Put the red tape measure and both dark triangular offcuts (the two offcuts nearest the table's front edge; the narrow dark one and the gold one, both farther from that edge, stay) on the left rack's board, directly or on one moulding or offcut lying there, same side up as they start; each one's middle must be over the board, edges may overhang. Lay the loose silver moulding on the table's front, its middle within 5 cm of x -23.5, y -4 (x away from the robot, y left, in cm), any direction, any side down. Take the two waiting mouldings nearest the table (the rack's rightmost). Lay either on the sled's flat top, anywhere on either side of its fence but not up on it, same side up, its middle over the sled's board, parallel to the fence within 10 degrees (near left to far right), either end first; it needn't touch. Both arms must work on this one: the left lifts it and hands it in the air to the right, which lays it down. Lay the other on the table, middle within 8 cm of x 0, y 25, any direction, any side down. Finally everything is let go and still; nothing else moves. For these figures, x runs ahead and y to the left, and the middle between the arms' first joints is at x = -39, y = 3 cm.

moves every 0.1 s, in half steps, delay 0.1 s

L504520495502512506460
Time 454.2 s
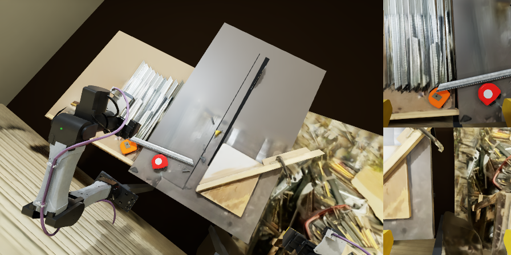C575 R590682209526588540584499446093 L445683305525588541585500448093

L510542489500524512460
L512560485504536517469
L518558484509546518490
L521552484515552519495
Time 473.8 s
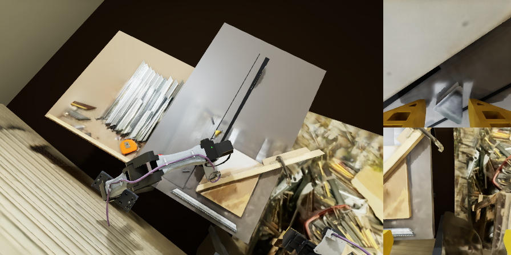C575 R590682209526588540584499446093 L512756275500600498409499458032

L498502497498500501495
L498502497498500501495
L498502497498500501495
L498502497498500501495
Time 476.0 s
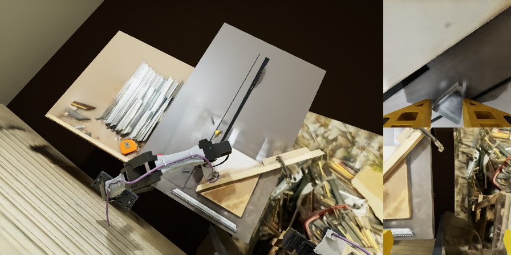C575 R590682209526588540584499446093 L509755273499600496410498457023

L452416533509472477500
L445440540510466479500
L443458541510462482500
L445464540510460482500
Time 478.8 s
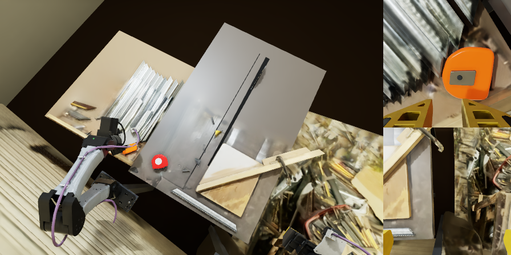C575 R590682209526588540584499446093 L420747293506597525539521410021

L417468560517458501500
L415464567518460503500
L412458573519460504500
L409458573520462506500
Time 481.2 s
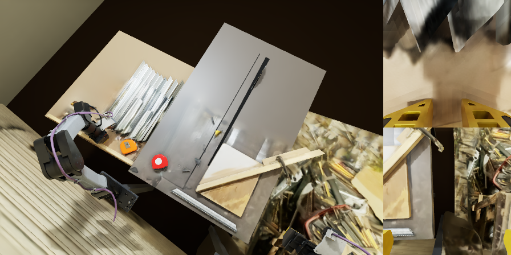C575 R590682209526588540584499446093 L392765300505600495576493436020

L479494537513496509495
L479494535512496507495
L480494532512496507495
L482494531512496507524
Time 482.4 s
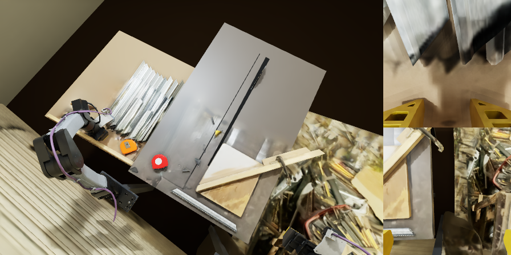C575 R590682209526588540584499446093 L389765306502600502578500437035

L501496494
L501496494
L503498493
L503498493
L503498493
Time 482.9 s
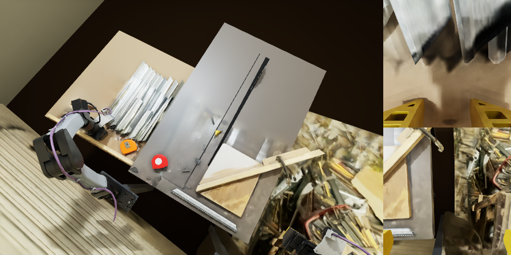C575 R590682209526588540584499446093 L389765306501600501578500437035

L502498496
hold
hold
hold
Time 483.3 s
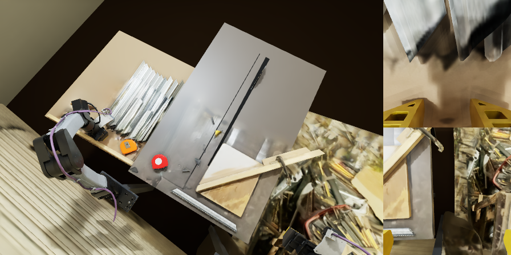C575 R590682209526588540584499446093 L389765305502600500578499437035

hold
L501472502510500505500
L499446503520500509500
L501420502529500512500
L503412498534500512500
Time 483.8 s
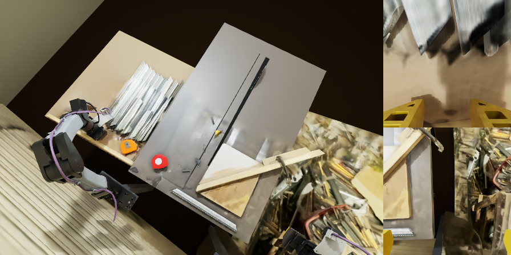C575 R590682209526588540584499446093 L388760307499600507578505437035

L517422489531506511508
L530434483527510509508
L552456478516526506500
L569470477507540507500
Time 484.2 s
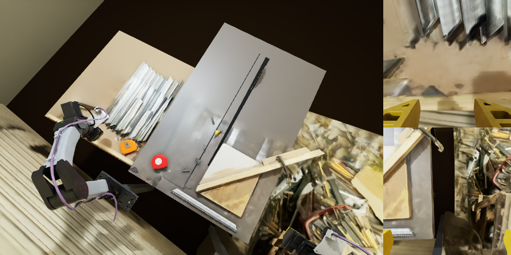C575 R590682209526588540584499446093 L389745307492596525576522439043

L583492477499552506500
L586506471493556504500
L583512470491558504500
L581512471492558505500
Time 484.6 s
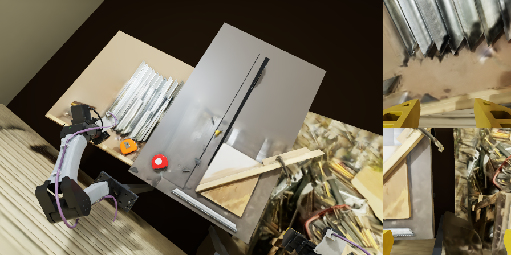C575 R590682209526588540584499446093 L402742303497596527557524421043

L580512472492558505500
L579512471492558505500
L574512471492558505500
L571512471492558505500
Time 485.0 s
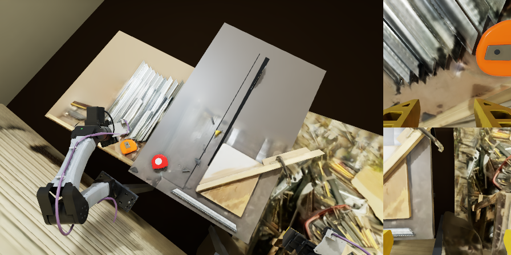C575 R590682209526588540584499446093 L413742300501597524535522409043

L569512470490558506500
L569510470490558506500
L569510470489556505500
L566510474490556506500
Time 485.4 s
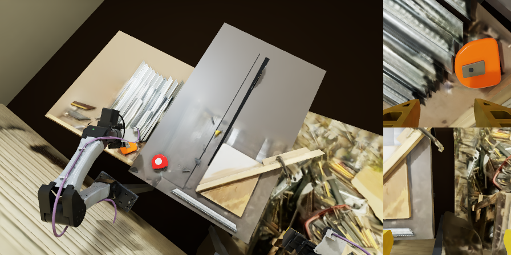C575 R590682209526588540584499446093 L423742296505598518508518402043

L566508477490556506500
L569506482490558506500
L568502484490558506500
L570502486490558506500
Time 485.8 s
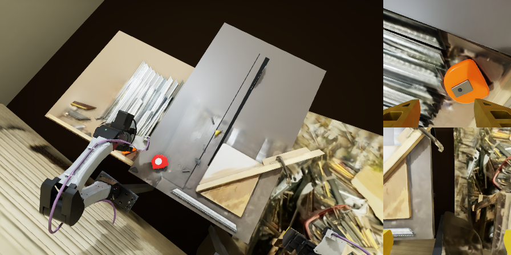C575 R590682209526588540584499446093 L433743291506599511480512403043

L569504482488556508500
L570506479488556508500
L575506476490554506500
L578506474492552505500
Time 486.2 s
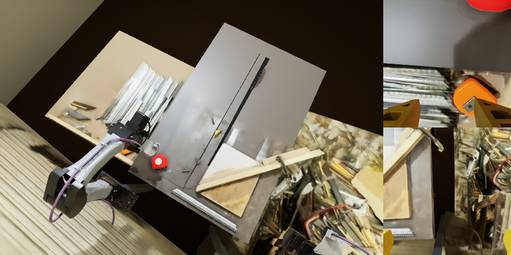C575 R590682209526588540584499446093 L443743289505600504454506411043

L583506473495548503500
L584506472497544502500
L584508472497542502500
L587508473497540502500
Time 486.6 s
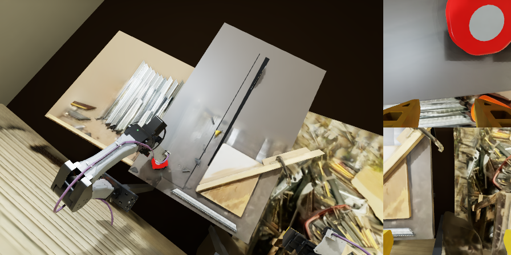C575 R590682209526588540584499446093 L456743286504600502435504424043

L587508473497536502500
L586508471498534501500
L586510471498532501500
L585510469498532501500
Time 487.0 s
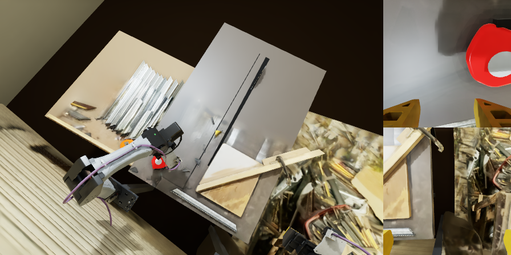C575 R590682209526588540584499446093 L469743282504600501422504437043

L586512471500530500500
L585512469500528500500
L585514469500528500500
L586516471500526500500
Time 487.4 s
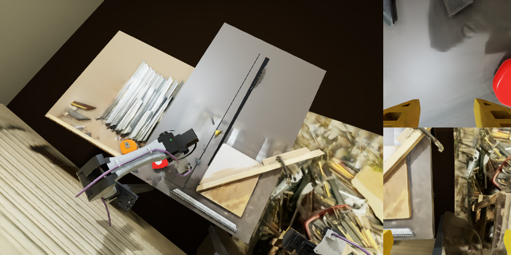C575 R590682209526588540584499446093 L485743279506600501414506450043

L559516477500520500500
L550520477498518501500
L544522479498516501500
L552524481498516501500
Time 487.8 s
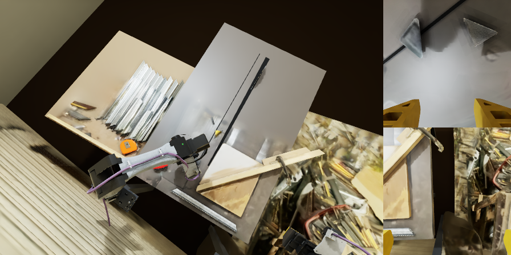C575 R590682209526588540584499446093 L492744277507600501411507455043

L542524480498514501500
L536524482499514503500
L530524483499512503500
L530524483499512503500
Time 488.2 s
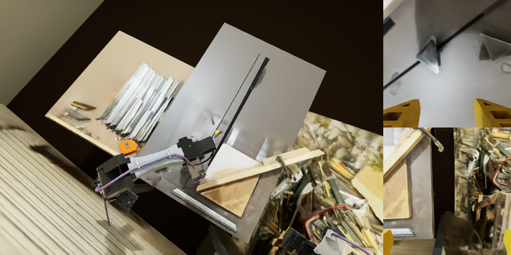C575 R590682209526588540584499446093 L498746275507600501409507459043

L525524484498510504500
L524524485499510503500
L522524486499510503500
L521526484498510504500
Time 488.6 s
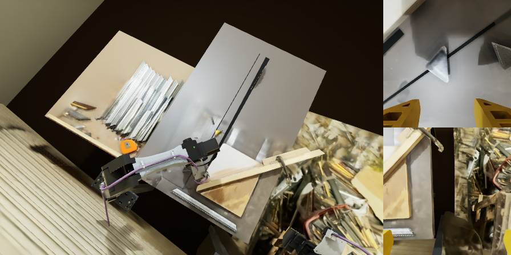C575 R590682209526588540584499446093 L501747275507600501408506460043

L520522487499510503500
L516520487499508503500
L511518488499508503500
L510516489499508503500
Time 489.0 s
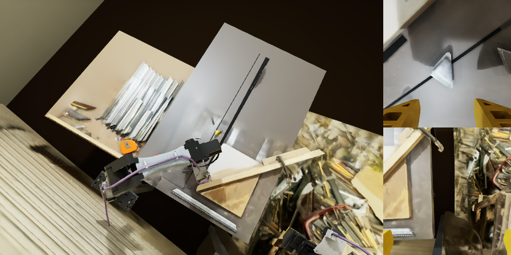C575 R590682209526588540584499446093 L502748274506600500408506461043

L510516489499508503500
L507518488499508503500
L505516490499506503500
L504510495
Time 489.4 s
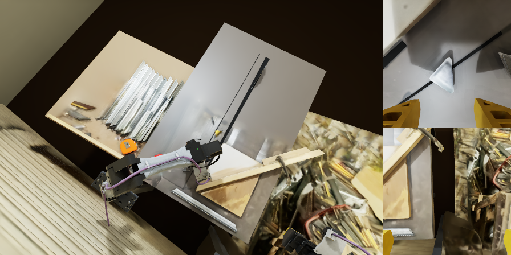C575 R590682209526588540584499446093 L503749273505600500407505463043

L504504500
L504500502
L504500502
L504500502
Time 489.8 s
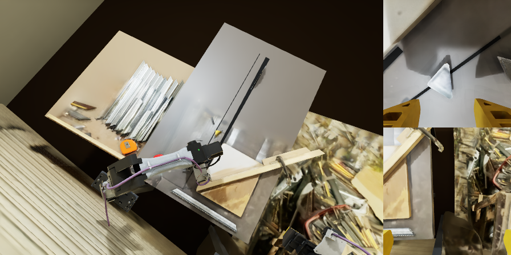C575 R590682209526588540584499446093 L503750273505600500407504464043

L504500502
L504500502
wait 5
L506498498499496498500
L511498495497490499500
L516498495497486499500
